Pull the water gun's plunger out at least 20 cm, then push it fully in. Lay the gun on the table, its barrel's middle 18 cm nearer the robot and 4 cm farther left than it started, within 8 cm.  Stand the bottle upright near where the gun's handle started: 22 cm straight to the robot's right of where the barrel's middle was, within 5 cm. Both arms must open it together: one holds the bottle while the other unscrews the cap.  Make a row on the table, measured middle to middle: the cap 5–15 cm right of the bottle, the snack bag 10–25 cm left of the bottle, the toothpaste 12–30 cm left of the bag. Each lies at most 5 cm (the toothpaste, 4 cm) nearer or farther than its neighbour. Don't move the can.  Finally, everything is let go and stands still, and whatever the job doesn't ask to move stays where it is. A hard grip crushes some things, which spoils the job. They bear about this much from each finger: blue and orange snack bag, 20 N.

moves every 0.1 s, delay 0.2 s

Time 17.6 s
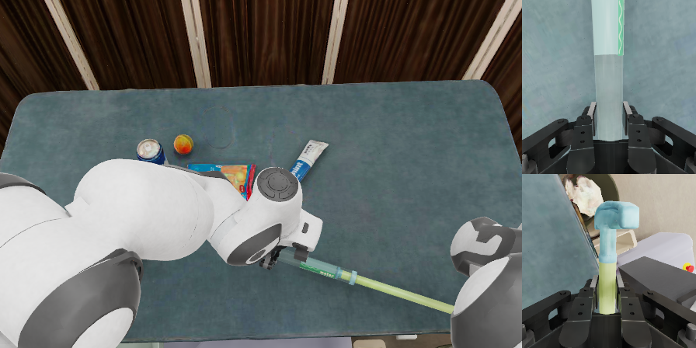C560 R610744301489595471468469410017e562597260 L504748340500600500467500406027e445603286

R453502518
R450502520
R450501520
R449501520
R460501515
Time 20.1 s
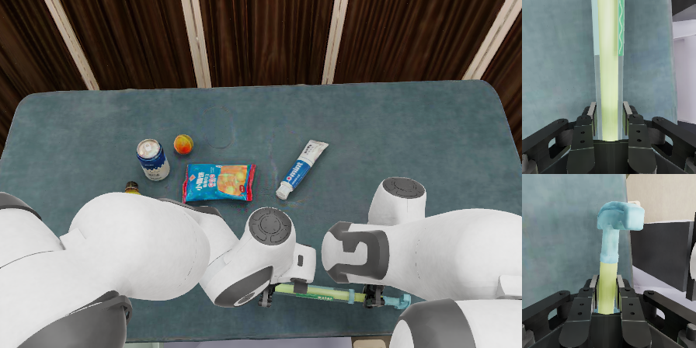C560 R555749313497595469492468405018e551596261 L500752321499600499488499401027e444600278

R491506497501496500490 L491504480501491499490
R492508500 L493505485501493500490
R493509501501498500490 L494506487501493500490
R493510501 L494507489501494500490
R494511502500499500490 L495509490501494500490
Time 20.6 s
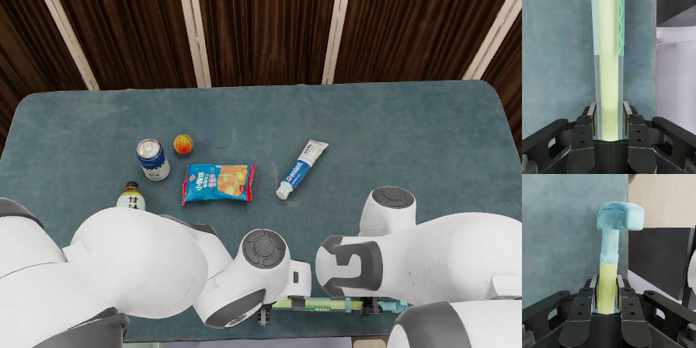C560 R553751310500595469500469405018e551596261 L498754313500600499497499400027e444600276

R494511502 L495509491501495499490
R495512502 L496510493501496499490
R495512502 L496511495500497499490
R496511502 L497509496
R496508502 L497506497
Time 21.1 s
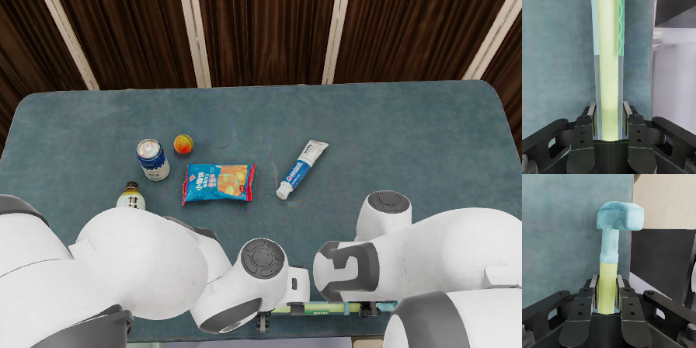C560 R553753309501595469503469405018e550596264 L497756311500600500500500400027e445600277

R496506503 L497504498
R496505504 L498503498
R497504504 L498502499
R497504504 L498502499
R497504504 L498502499
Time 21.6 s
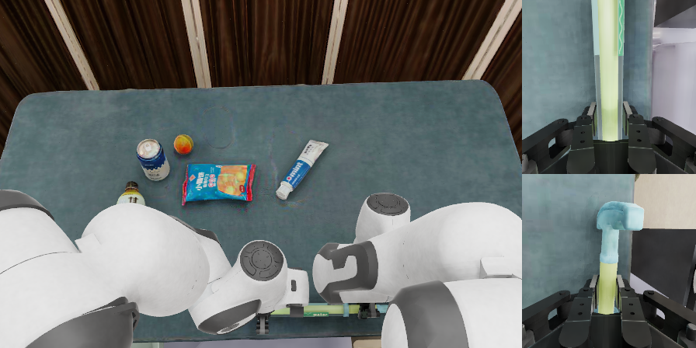C560 R553755309501595469503469405018e551597266 L497758310500600499500499400027e446601278

R497503503 L498501499
R498502503
R498501502
hold
hold
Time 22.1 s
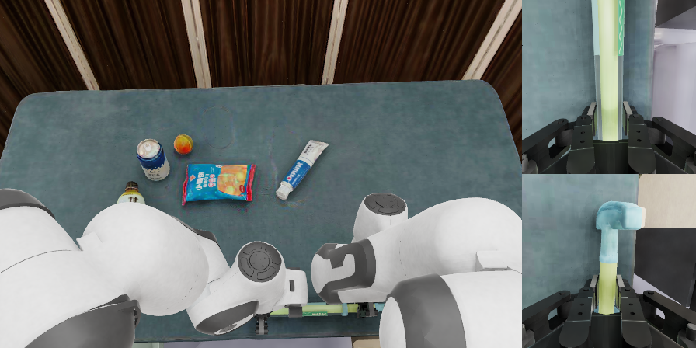C560 R552756310501595469503469405018e550597267 L496758310500600499502499400027e446601279

hold
hold
hold
R500499500500500500527 L501499499501500500523
R500499500500500500527 L501499499501500500523
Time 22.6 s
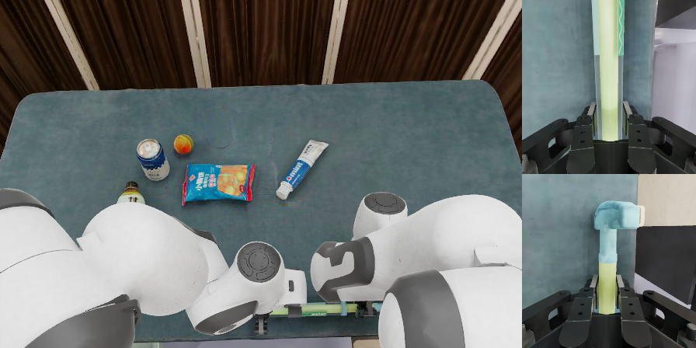C560 R552756310500595469502469405017e550597268 L496758310500600499502499400027e446601279

R500499500500500500527 L501499499500500500523
R501499500500500500519 L498500499500500501515
R502499500500500500510 L496501500499500502507
R503499500 L496501500
R503499500 L496501500
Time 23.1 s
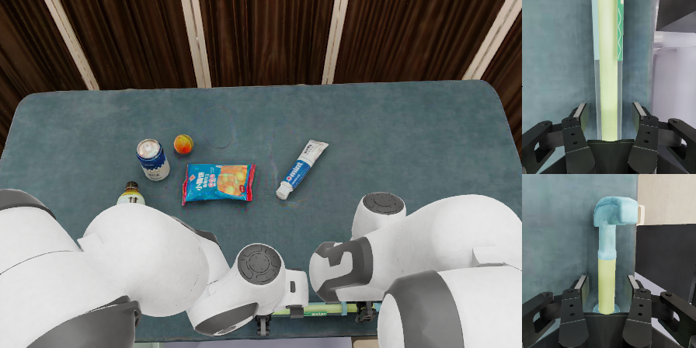C560 R551756310500595469502469405043e550597268 L498758310502600500503500400050e446601279

R503499500 L496501500
R503499500 L496501499
R502499500 L497500500
R502499500
R501499500
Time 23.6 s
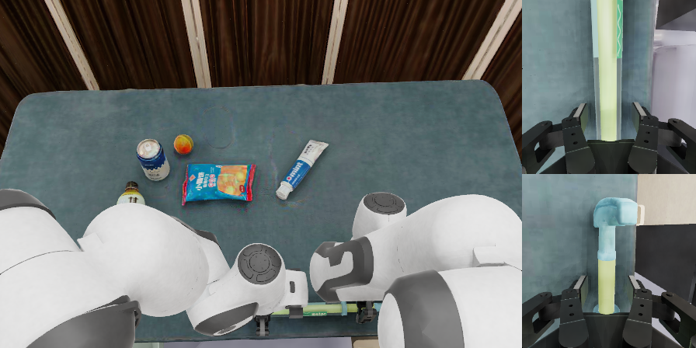C560 R551756310500595469501469405044e550597268 L497758310501600500503500400050e446601279

hold
R501491503 L501491502
R501484506 L501484501
R503467512501500500500 L498469503501499500500
R504454516502502500500 L494456505501498500500
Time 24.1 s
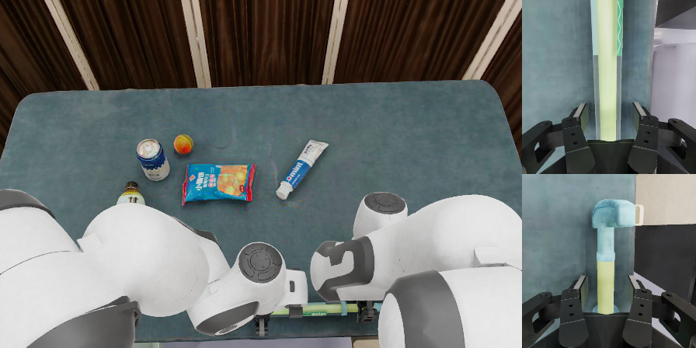C560 R552756310500595468501468405044e550597267 L496758310500600499503499400050e445601277

R510449518504507498500 L483455512502493501505
R514450518505512497500 L473459518502488502505
R520457514506518496500 L462470524502482503506
R523465511505522494500 L454481526501479504500
R518478506504517495500 L461491520501483503500
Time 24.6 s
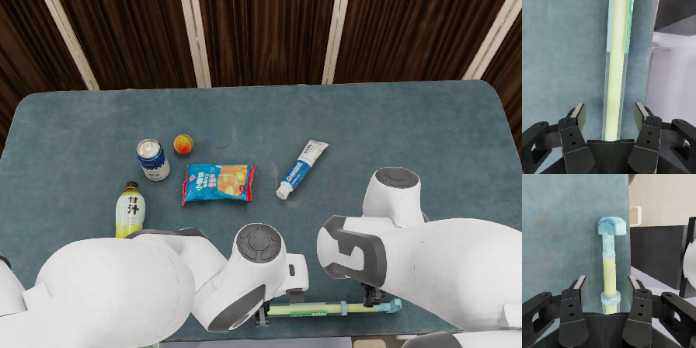C560 R554741316499595470494470405044e550595254 L494746313499600497512497401055e439597264

R519481506503518495500 L462495519500481503500
R520481507503520494500 L462496519500479503500
R517484506503516495500 L469497515500483503500
R520481508503517494505 L466495518500482503506
R522479508504519494505 L463494521501480504506
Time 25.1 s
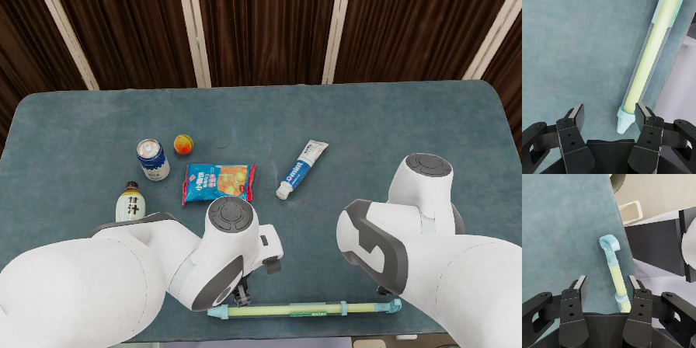C560 R562732319497597475469475408044e549596244 L481742321496600495534497406057e435596259

R517483507503516495500 L470495517501483504500
R519480507503517495500 L466494521501482504500
R521479508504519494500 L464493523501480505500
R517483507503516494500 L471494520501484504500
R520481508503517494500 L468493523500482505506
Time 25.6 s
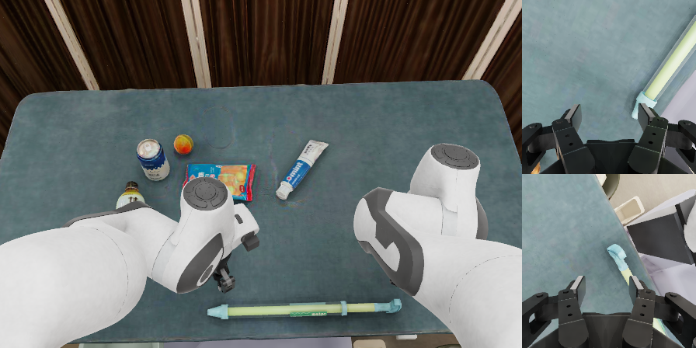C560 R569726322497598479449481416049e548596240 L470740327495600493554497416063e433596259

R521479508503520494500 L465493525500480505506
R517483507502516495500 L471494521500484504500
R519481508503517496500 L468494524499482504500
R521480509503519496500 L465495525498480504500
R517484507503516496500 L472497520499484504500
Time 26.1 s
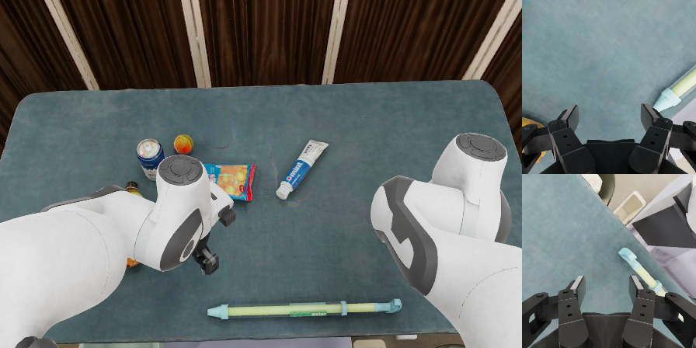C560 R576719325498599484431487429049e546597237 L459738334494599490571498430069e432596260

R519481508503518497500 L469498523498482504506
R521480509503520497500 L467499525497480504506
R516483507502517498500 L473501521497484503500
R518481509503518498500 L469501525497482503500
R519480510503520498500 L466501527496480503500
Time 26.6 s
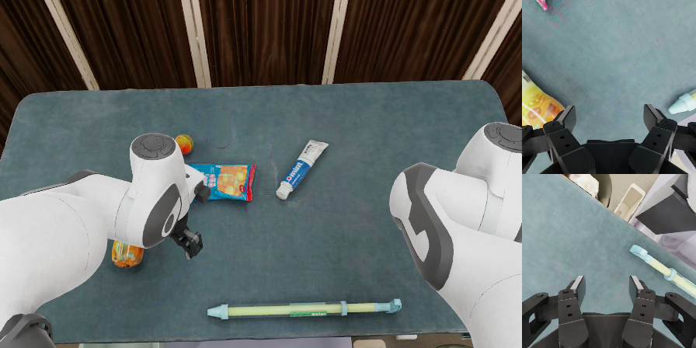C560 R583713328499599488417492445049e545597236 L448735340494599487585498448075e430596262

R514484509503517498500 L472502522497484503500
R516482510503518499505 L468502525496482504506
R517480511504521499505 L466502527496480504506
R513484509503517500500 L472502522496484504500
R515483510504518500500 L469502525496483504500
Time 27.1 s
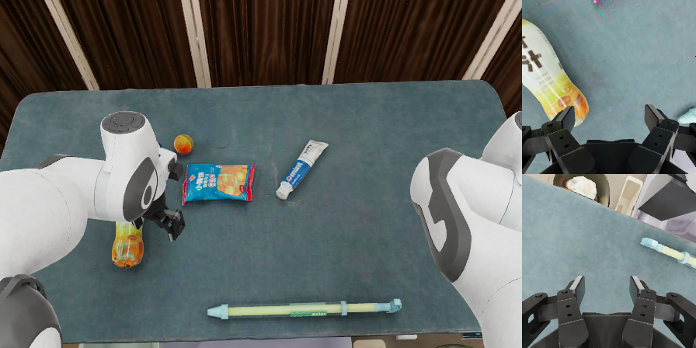C560 R590706330499600492407497464052e544597236 L438733347497598482595497468079e429596267

R514483511504518500500 L469502524496483504500
R512485511503517500500 L471503523496484504500
R511486510503516500500 L472503522497485503500
R509488510502514500500 L475504519497487503500
R508490509502512500500 L479504516497489503500
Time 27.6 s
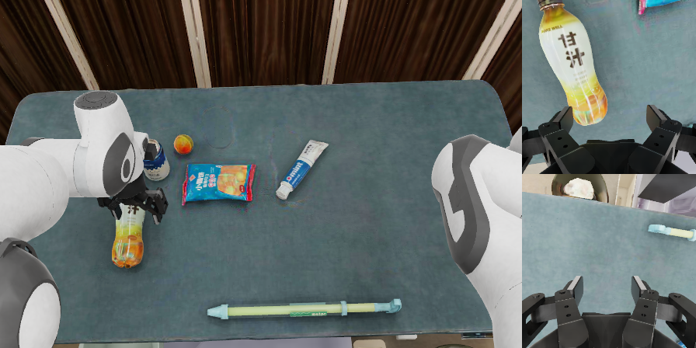C560 R597700333500600497401500485054e543597236 L428731354501598478599497488081e426597273

R506492509502510501500 L482505514497490503500
R504495509502509501500 L485505512498492503500
R502497508501507501500 L487505511498493503500
R502498508501506501500 L488505509498494503500
R502498508501506501500 L488505509498494503500
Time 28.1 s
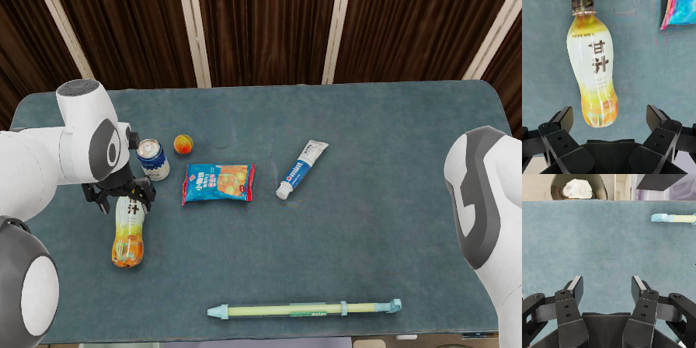C560 R601696334501600499400501498054e543597237 L422730358503597476600497500081e425598277

R502497509501506501500 L487505509498494503500
R502498509501506501500 L487505509498494503500
R500499508500504501500 L489505507498496502500
R499501507500503502500 L491506506499497502500
R498502507 L493506504499498502500
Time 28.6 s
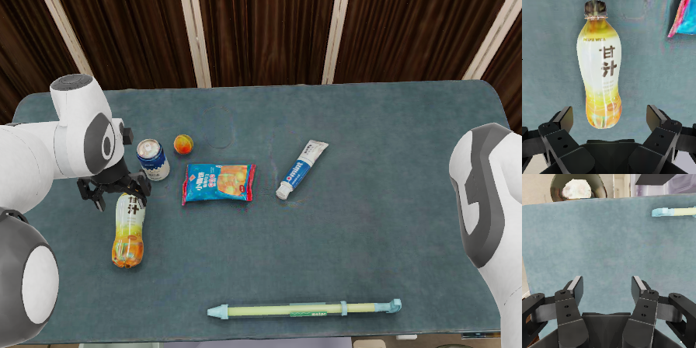C560 R602694335502600501400502503054e542597237 L419730360503597475600498506081e424598279

R498502507 L495506503
R498502507 L495506503
R498502506 L495506503
R498502505 L495505503
R498501503 L495504503
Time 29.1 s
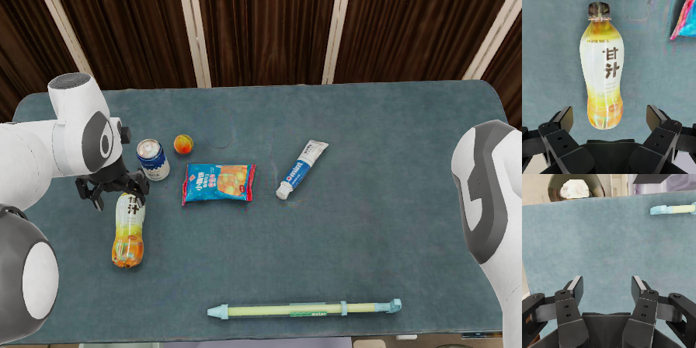C560 R602694336500600501400500505054e543597238 L419730360504597475600498508081e424599280

L497502503
L499501502
hold
hold
hold
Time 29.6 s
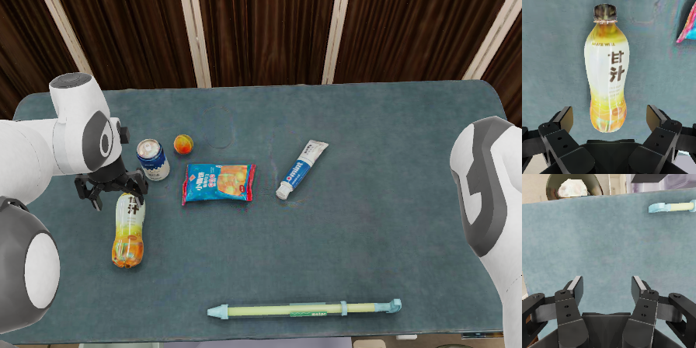C560 R602694337500600500400500506054e543597239 L417731361502597474600500508081e423599282

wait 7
L499506498
L499513497
L498527494
L497540492
L497543491
L497543491
L498538492
L498533494
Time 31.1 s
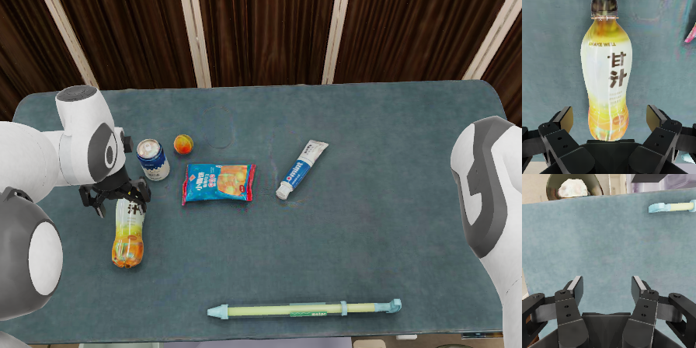C560 R602694337500600500400500506054e543597239 L417739359502597474600500508081e423601286

L498528494
L497522495
L497518496
L497516497
L497515497
